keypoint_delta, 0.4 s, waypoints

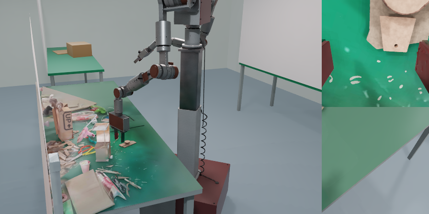R -207 525 2642, -69 68 26, 35 -1 94, 84. L -258 824 1682, -1 100 -2, 70 -1 -72, 57. Base. Camera 871, 0 34 94, 100 0 0

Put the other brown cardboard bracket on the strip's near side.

R500500500500500500500500500 L456516611507500501502500509
